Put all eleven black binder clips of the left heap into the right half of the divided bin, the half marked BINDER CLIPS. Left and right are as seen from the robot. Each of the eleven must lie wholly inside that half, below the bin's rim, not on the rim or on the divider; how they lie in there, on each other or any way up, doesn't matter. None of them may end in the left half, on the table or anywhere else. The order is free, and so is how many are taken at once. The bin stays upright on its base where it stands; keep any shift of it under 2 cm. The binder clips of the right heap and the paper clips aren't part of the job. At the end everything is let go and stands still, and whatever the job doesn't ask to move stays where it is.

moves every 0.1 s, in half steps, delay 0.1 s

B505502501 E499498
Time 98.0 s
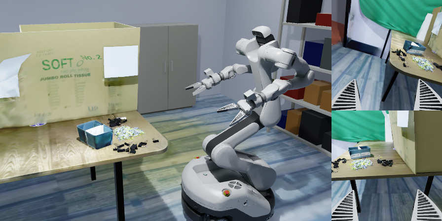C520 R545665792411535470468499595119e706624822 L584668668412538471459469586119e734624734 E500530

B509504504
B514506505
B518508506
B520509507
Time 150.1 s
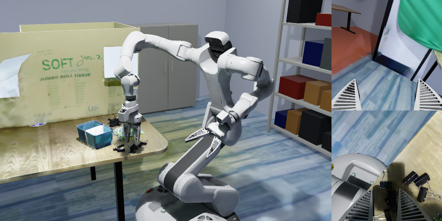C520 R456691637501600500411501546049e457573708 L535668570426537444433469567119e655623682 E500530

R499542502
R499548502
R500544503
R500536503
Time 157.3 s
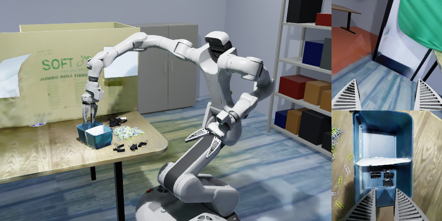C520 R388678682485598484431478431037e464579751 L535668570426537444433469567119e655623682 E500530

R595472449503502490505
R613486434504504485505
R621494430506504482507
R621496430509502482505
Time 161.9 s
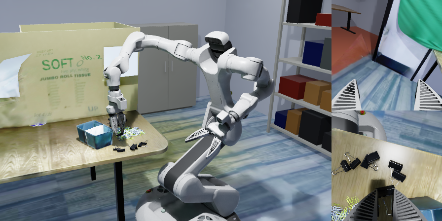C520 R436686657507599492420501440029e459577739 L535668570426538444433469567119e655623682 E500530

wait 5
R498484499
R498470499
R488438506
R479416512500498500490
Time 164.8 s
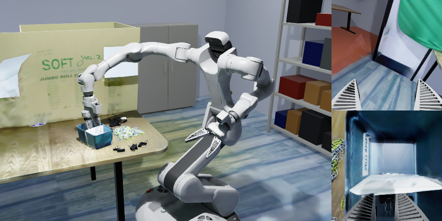C520 R396699679508600495429502430038e457591729 L535668570426538444433469567119e655623682 E500530

R499498492
R502500494
R504500495
hold
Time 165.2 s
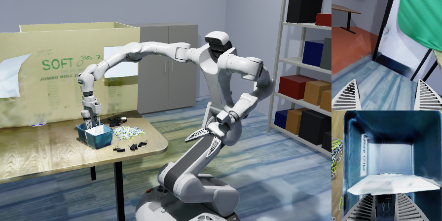C520 R395699677508600494429501430038e457590729 L535668570426538444433469567119e655623682 E500530

hold
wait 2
R499486502
R498470503
R494434508
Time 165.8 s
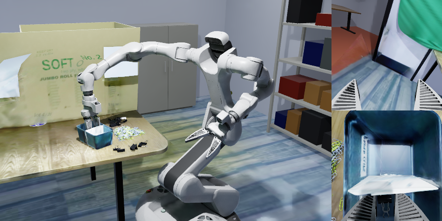C520 R395697677508599493429501430038e457589729 L535668570426538444433469567119e655623682 E500530

R488408513
R487400510
R490406507
R516430485499508502500
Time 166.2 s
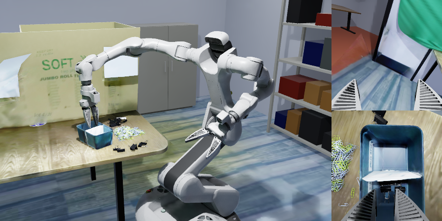C520 R394681679508599494429501429038e457582732 L535668570426538444433469567119e655623682 E500530

R543450462499516502500
R575472436499532502500e514434525
R592484419499544502500e512436511
R600486415502550501508
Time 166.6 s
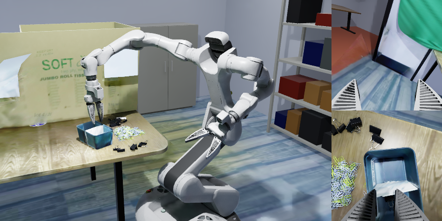C520 R405674670507599491419501442038e459573735 L535668570426538444433469567119e655623682 E500530

R601490418502552501508
R591498431502544501508
R582506446504536501505
R562542464506530499505
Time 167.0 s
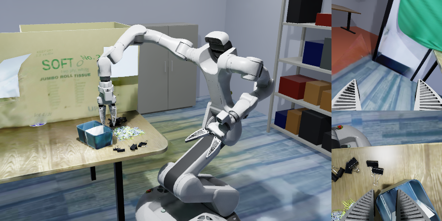C520 R424672652503599488404500472046e459567732 L535668570426538444433469567119e655623682 E500530

R548574478506524499500e484558468
R531588495504512498500e487566483
R522594511505504496500
R510568510
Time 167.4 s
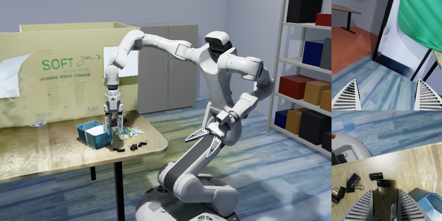C520 R431684647501599489401499484049e457574726 L535668570426538444433469567119e655623682 E500530

R506540502
R502518501
R500508500
hold
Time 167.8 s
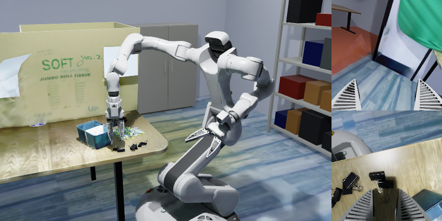C520 R432691648502600490401500485049e456578725 L535668570426538444433469567119e655623682 E500530

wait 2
R501516498
R501530496500502500500
R502542497
R505548496
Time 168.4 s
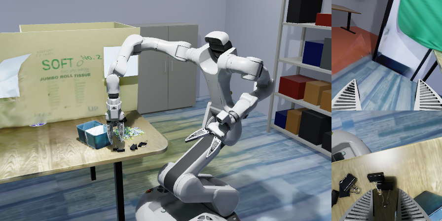C520 R432694647501599490401500485049e456580724 L535668570426538444433469567119e655623682 E500530

R505542496
R504536498
R501524498
R501516498
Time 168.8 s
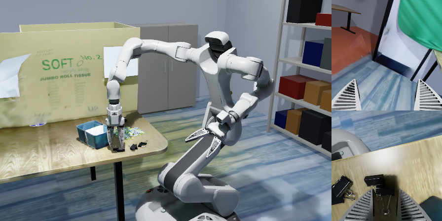C520 R433702646502599490401500485049e456584723 L535668570426538444433469567119e655623682 E500530

R501508498500502500465
R500502500500502500465
R499500502500500500481
R500502503500500500485
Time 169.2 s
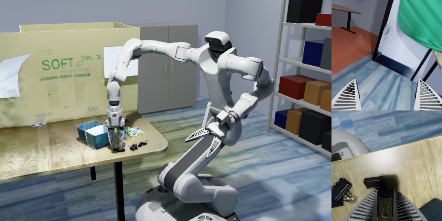C520 R433703646502599490401500486029e456585722 L535668570426538444433469567119e655623682 E500530

R500502503500500500485
R500500503500500500485
R500494503
R500486503
R498466503
R497450508
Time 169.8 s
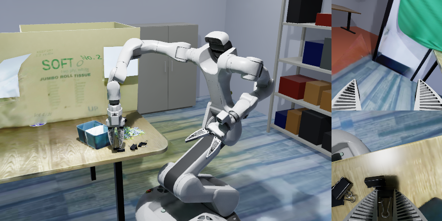C520 R433702646502599489401500486029e456584723 L535668570426538444433469567119e655623682 E500530

R494432508
R494422508
R491434506
R491454506
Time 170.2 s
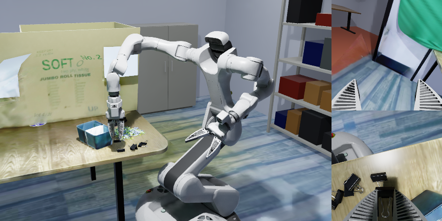C520 R433690647503599489401501486029e456578725 L535668570426538444433469567119e655623682 E500530

R494476505
R495490504
R495498504
R496498505
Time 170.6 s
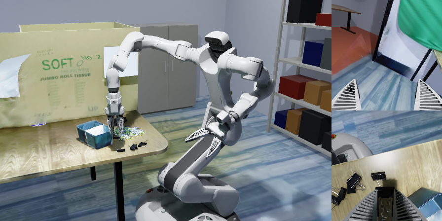C520 R433686647502599489401501486029e457576726 L535668570426538444433469567119e655623682 E500530

R498498503
hold
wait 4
R497482500
R497464500
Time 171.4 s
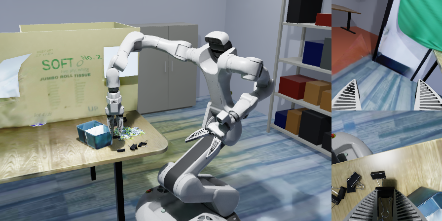C520 R433685648502599490401500486029e457575727 L535668570426538444433469567119e655623682 E500530

R482436511499492502490
R469418522498486506490
R437434535492474511490
R415462551490464513490
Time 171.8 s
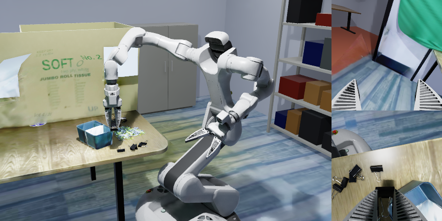C520 R427674653500600490402498479029e458570732 L535668570427538443433469567119e655623682 E500530

R400480568489454514490
R386484573487446518490
R388490574485450516490e528552580
R392496575486454515490e519556554
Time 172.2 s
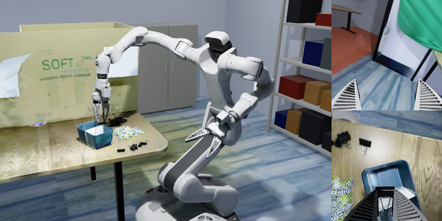C520 R406671667492598483416485448029e463572747 L535668570427538443433469567119e655623682 E500530

R416530562491468508490
R437554545496480505490
R459584512499490502490
R476608492
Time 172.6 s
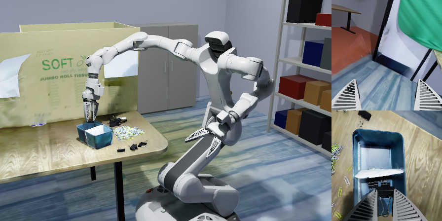C520 R389676677489597476430476433029e464580751 L535668570426538444433469567119e655623682 E500530

R494606481
R501592481
R503562482
R504542488
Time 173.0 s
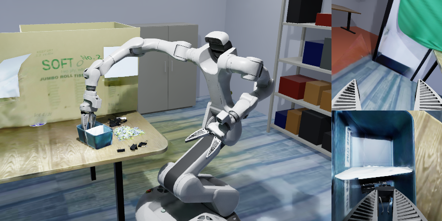C520 R386694675490597477430476432029e461586744 L535668570426538444433469567119e655623682 E500530

R504520491498500499514
R505508494498502499510e502514501
R505502494498502499508e500512503
R506510505
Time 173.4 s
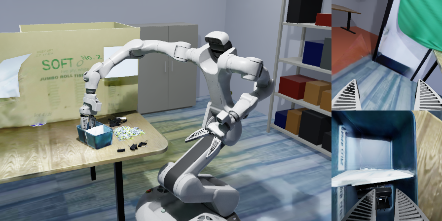C520 R386696673489596476430475433038e460588743 L535668570426538444433469567119e655623682 E500530

R504508505
R502504501
hold
hold
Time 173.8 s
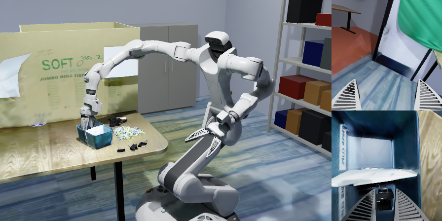C520 R386697674490597476430476433038e460589743 L535668570426538444433469567119e655623682 E500530

hold
hold
R503484502
R505470506
R505430514
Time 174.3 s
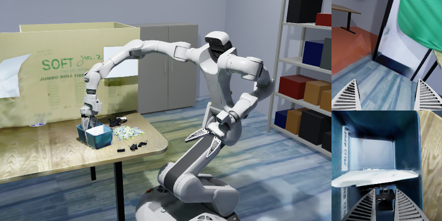C520 R387696674491597476430477433038e461588744 L535668570426538444433469567119e655623682 E500530

R506402522
R510392513
R515400506
R543428479500508500500
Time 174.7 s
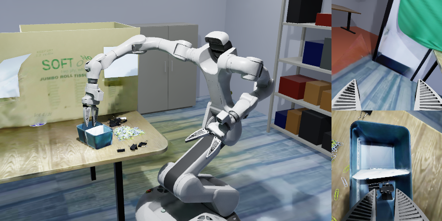C520 R391680677491597477430477432038e463582750 L535668570426538444433469567119e655623682 E500530

R566452454502514497500
R592474429503520492500
R606488417506526489500
R610494412507530488508
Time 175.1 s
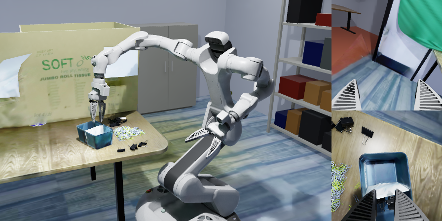C520 R406672668493598480422482440038e464578751 L535668570426538444433469567119e655623682 E500530

R610496415510532487508e471484429
R601510428510528487508e472498424
R596528444510526487505
R579558454510524490505
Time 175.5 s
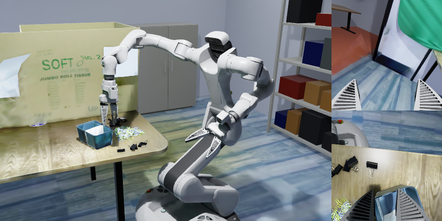C520 R426671650498599484410491458046e459575738 L535668570426538444433469567119e655623682 E500530

R567584463510522490500
R550596480510516490500
R534588491508512493500
R521562495504508495500
